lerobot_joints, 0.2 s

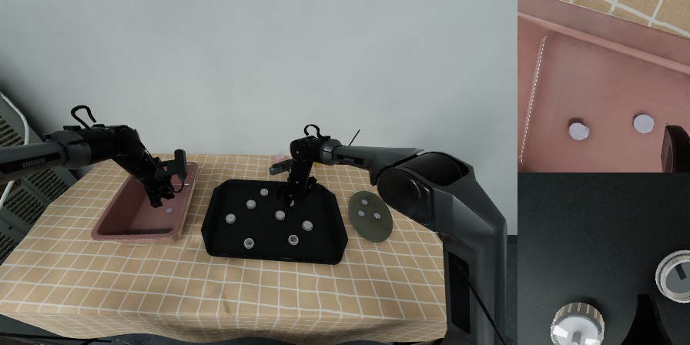R joints 25 127 -95 0 62 1, 396 -109 30, 2 1 -100, 43 -90 0, 43. L joints 0 95 -66 -5 51 73, 360 266 118, 25 -7 -97, -93 -28 -22, 14. Camera -2 13 534, 73 -1 -68, -1 -100 0
{"right_j1.pos": 25.3, "right_j2.pos": 126.5, "right_j3.pos": -95.0, "right_j4.pos": -0.2, "right_j5.pos": 61.5, "right_j6.pos": 0.8, "right_grip.pos": 43, "left_j1.pos": -0.3, "left_j2.pos": 95.2, "left_j3.pos": -66.4, "left_j4.pos": -4.6, "left_j5.pos": 51.0, "left_j6.pos": 73.0, "left_grip.pos": 14}

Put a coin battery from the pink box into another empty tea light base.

{"right_j1.pos": 25.3, "right_j2.pos": 126.5, "right_j3.pos": -95.0, "right_j4.pos": -0.2, "right_j5.pos": 61.5, "right_j6.pos": 0.8, "right_grip.pos": 43, "left_j1.pos": 3.0, "left_j2.pos": 99.4, "left_j3.pos": -68.8, "left_j4.pos": -4.4, "left_j5.pos": 52.9, "left_j6.pos": 67.6, "left_grip.pos": 27}
